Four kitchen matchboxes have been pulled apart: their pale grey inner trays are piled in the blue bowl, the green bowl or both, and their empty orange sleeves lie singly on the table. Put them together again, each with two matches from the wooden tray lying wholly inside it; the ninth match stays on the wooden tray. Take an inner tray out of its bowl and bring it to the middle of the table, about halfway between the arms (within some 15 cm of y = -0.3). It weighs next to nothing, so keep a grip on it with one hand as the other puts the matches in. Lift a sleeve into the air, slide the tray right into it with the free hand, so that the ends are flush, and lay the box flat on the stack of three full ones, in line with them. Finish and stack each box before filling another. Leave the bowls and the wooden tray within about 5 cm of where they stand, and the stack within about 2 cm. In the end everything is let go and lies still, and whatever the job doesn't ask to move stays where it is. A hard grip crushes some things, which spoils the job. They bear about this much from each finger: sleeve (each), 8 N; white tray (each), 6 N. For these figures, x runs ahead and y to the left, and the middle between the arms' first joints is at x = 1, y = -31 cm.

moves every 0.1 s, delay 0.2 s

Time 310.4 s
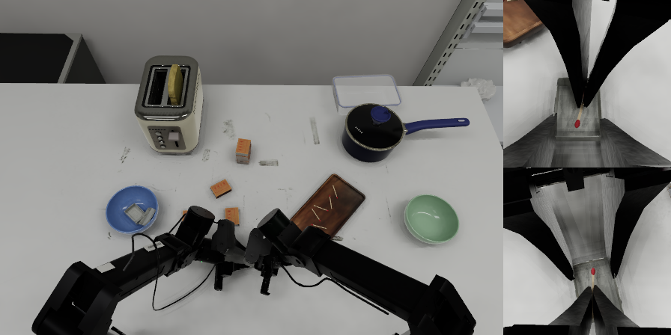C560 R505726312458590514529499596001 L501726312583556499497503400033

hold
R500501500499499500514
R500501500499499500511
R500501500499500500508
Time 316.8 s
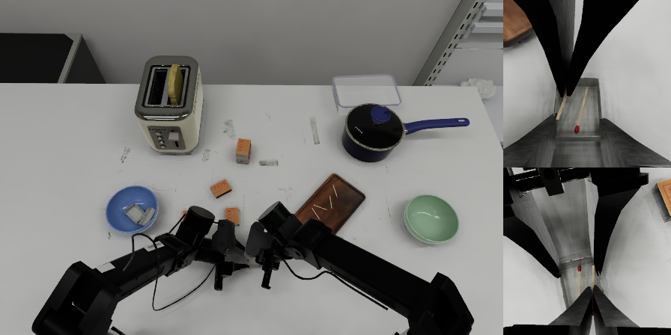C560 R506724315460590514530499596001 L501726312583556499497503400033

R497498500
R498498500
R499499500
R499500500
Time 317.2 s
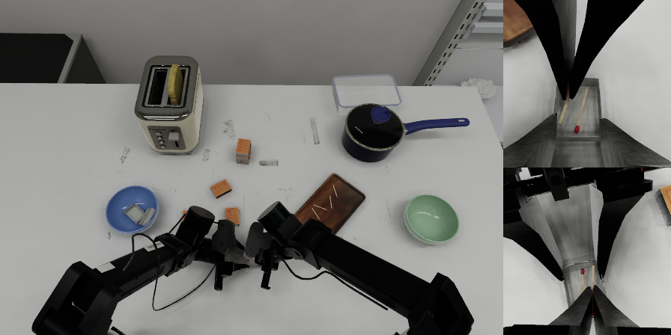C560 R505723314458590513529499596001 L501726312583556499497503400033

hold
R501504497
R502508494
R502511494
R501509498
R501506500
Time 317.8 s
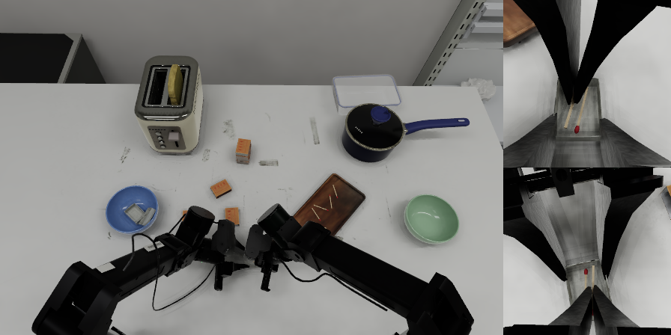C560 R505725313458590513528499596001 L501726312583556499497503400033

R501505500
R502504500
R502503500
R502503499499501500514
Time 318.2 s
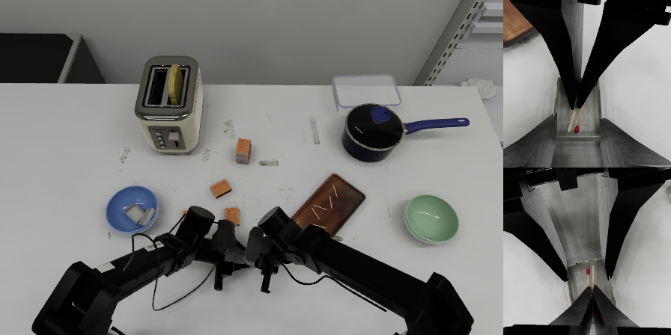C560 R505727313457589513527499596001 L501726312583556499497503400033

R502503499499501500511
R502502499499501500508
hold
hold
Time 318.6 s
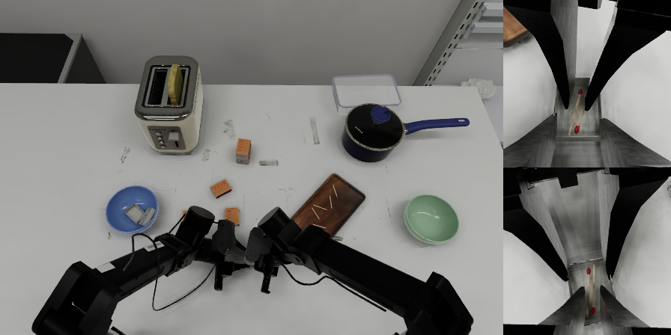C560 R505727313457589513528499596011 L501726312583556499497503400033

hold
R502494500500498501500
R504488500501496502500
R511485499501489505500
R515485498502483509500
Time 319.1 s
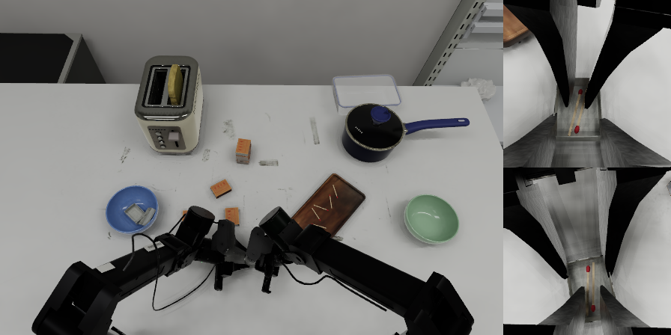C560 R506727313457589512528500596011 L501726312583556499497503400033

R515491497502483508540 L500500500500500500523
R512496495501485506540 L500500500500500500523
R505498495501491504530 L491490503500499501515
R502499497500495502511 L484479506500497501500
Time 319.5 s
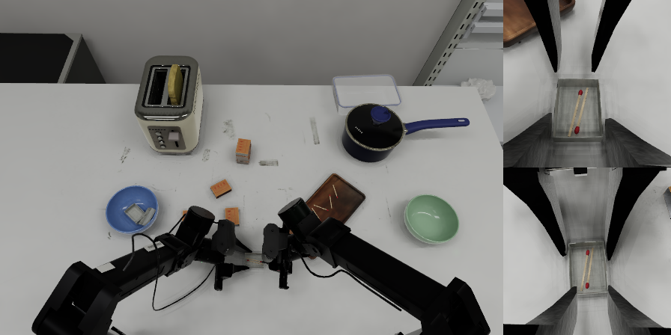C560 R511723313447585506512501599033 L501726312583556499497503400047

R500499498 L475477525499491503500
L471481541499486505500
L470489553498482506500
L471495557498481507500
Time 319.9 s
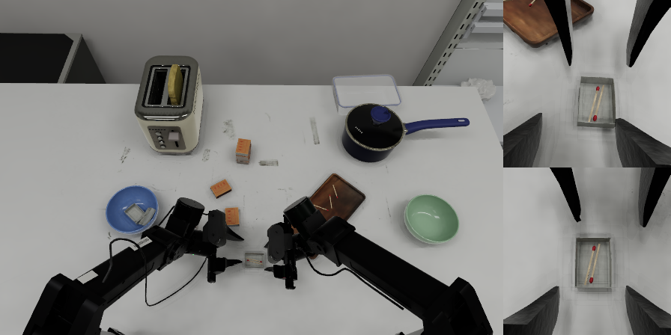C560 R512722312445583503507501600053 L495719319581558506505502400056

L472499560497480507500
L472500561497480507500
L475500556497481506500
L477501550497482506500
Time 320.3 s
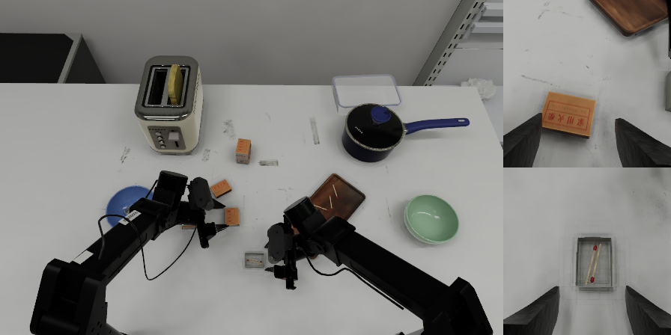C560 R512722312445583503506501600053 L485717341573564524529503404056

L483504536497487504500
L487508526498491503500
L493507512498495501500
L497503505
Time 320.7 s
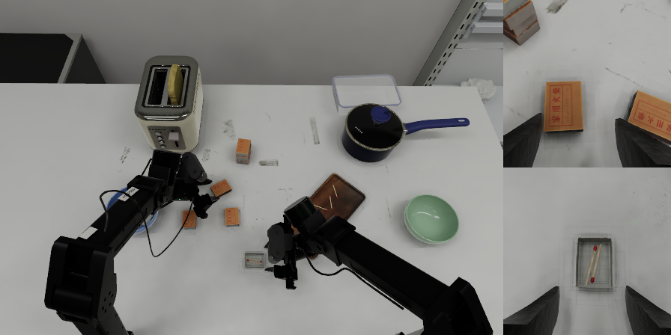C560 R512722312445583503506501600053 L478717358563569536547503412056

L500500503
L500500503
L500500503
hold
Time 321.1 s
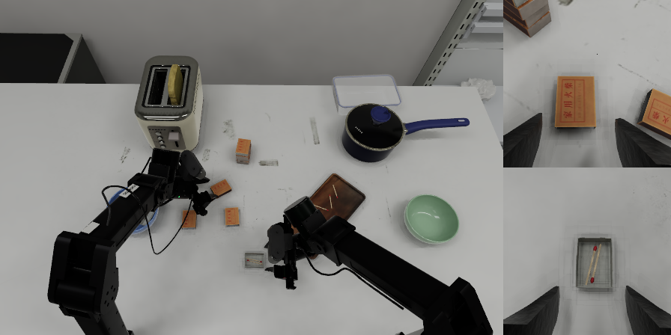C560 R512722312445583503506501600053 L476719360562570536549502413056

hold
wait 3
R495507500 L506508504
R491514501 L512516508
R489516501 L513520508
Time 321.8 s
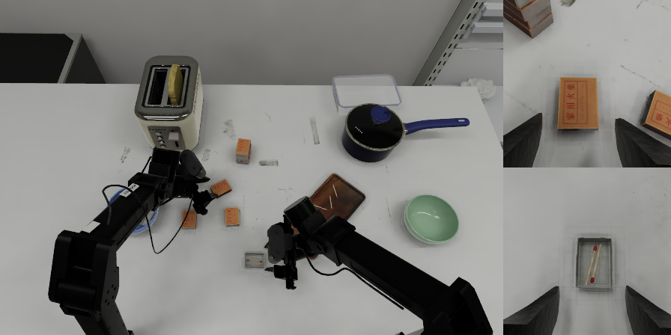C560 R511722312445583503506501600053 L477719361561570537550502413056

R490515501 L511518506
R494509501501501500493 L506510504501499500494
R498505501501501499493 L502504501501499501494
R500502501501501499495
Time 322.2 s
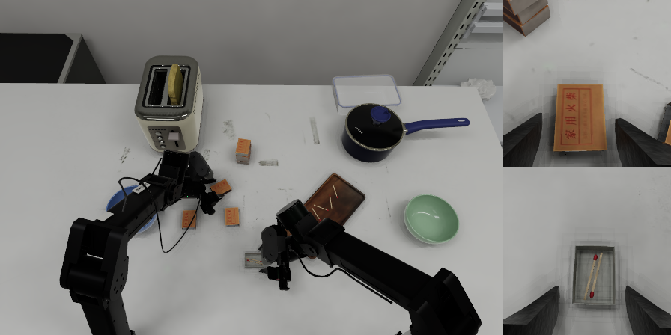C560 R508727312444583502505501600052 L480725363561570537550502413055

R501502501 L501502497
R501502501 L501502497
R501502501 L501502497
L500501498
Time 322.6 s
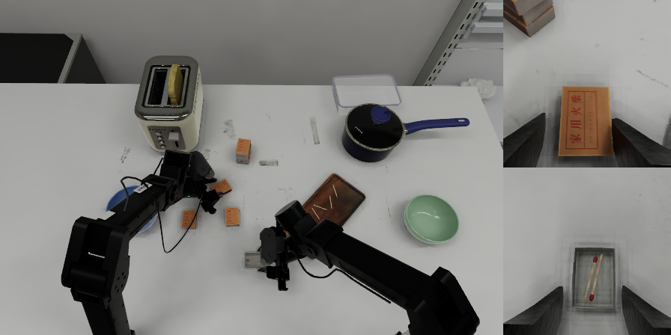C560 R507728312444583502505501600047 L481726364560570538551504414051

hold
R500501499500500500485 L500500499500501500484
R500501499500500500485 L500500499499501500484
R500500500500500500491 L500500499499500499490
